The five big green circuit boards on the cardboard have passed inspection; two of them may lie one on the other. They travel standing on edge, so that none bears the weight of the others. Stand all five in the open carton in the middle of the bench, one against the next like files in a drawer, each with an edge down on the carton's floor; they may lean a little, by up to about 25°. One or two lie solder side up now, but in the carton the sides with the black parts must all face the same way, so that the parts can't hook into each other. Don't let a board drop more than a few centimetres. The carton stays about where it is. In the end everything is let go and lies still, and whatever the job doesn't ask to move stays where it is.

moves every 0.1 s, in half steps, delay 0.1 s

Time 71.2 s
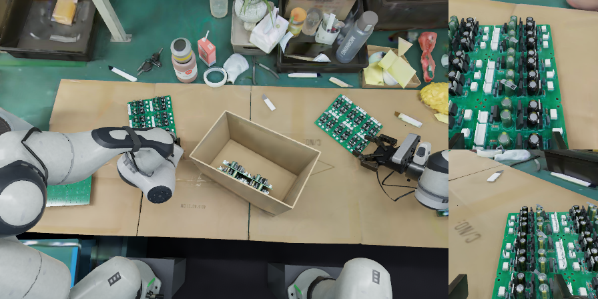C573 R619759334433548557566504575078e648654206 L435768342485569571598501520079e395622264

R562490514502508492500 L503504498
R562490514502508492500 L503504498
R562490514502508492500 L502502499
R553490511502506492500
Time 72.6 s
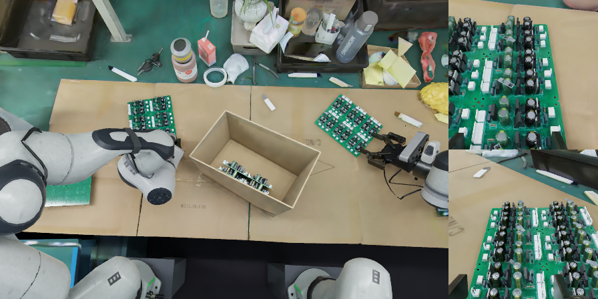C573 R626758336437549560568500573078e648654206 L435768342486568572598500519079e394623264

R501496497
R501496497
R499496498
R497496499
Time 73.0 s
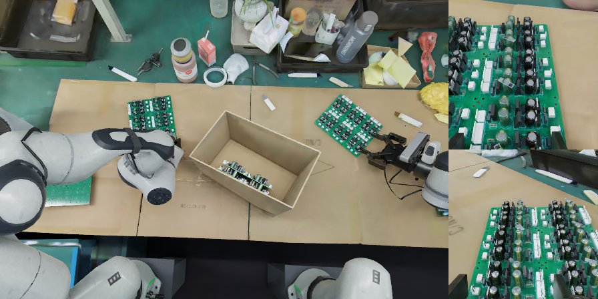C573 R627758336437549560569500573078e648654206 L435768342486568572598500520079e394623264

R497496499
R497496499 L500500500500498500460
R496496498 L500500500500498500460
R498498497 L500500500500498500460
R498500497 L499504496497500499460
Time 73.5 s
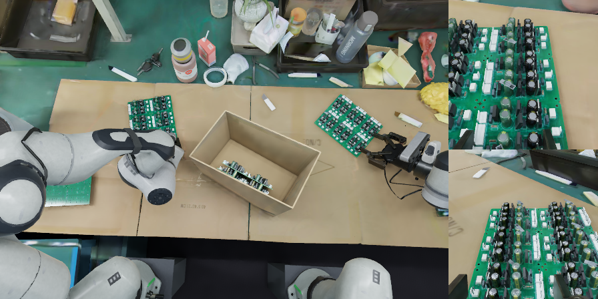C573 R627758337437549560569500573078e648654206 L435768342485567572598500520064e394623264

R499500496 L498504497497500499460
R499500496 L498504497497500499460
R499500496 L498504497
R499500496 L498504497
R498500497 L498504497
R498500497 L498504497
R498500497 L499496498493500500490
R498500497 L497490499489500498490
R498500497 L498470501478500495490
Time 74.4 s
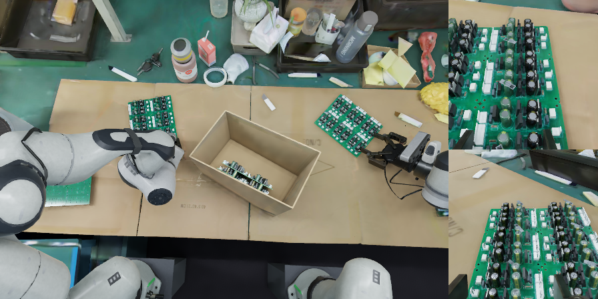C573 R627758337437549560569500573078e648654206 L435768342486568572598500519064e395622264

R498500497 L498452504470498494490
R498500497 L496428512461498492490
R498500497 L494412521460498493490
R498500497 L493410526464500493490
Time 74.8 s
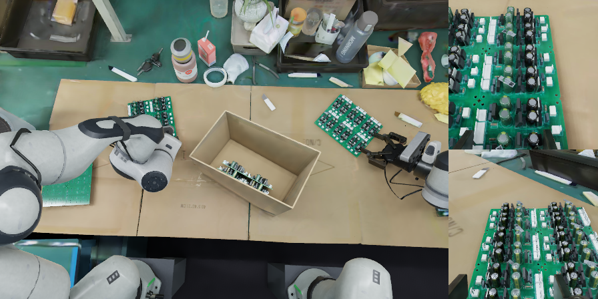C573 R627758337437549560569500573078e648654206 L435765341488580559598500520065e396618259

R498500497 L494416530472500494490
L492426532478502495490
L493434533479502497490
L493434536479504497490
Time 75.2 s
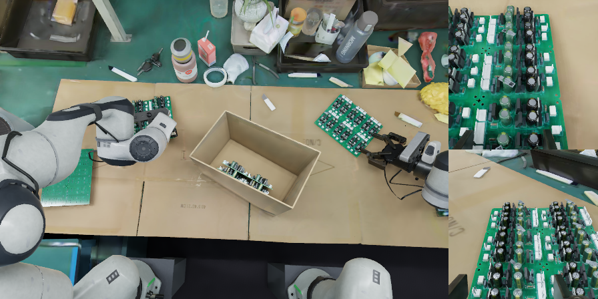C573 R626758336437550559569500573078e648653206 L435756343491590542598500521065e400613253

L492432539479504497490
L489424545471504495490
L489418553465504494490
L489412567457504493490
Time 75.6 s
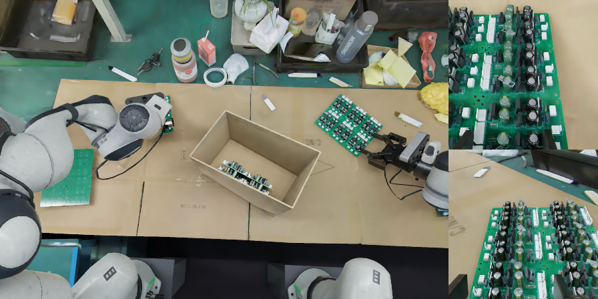C573 R626758336437550559569500573078e648653206 L433749345494596526598500521065e400611250

L498410580453504488490
L509412590452504482490e447562576
L519418593451504477490e454580597
L526394579458504477490
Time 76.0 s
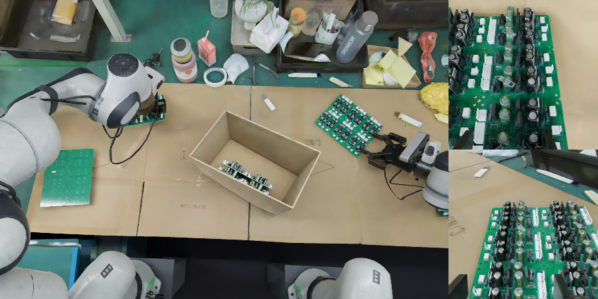C573 R626758336437550559569500573078e648653206 L428737352494600502598506521065e396613252

L532366563465504480490
L543336539470508484490
L548314521475510488490
L560302501478518488490e557496520
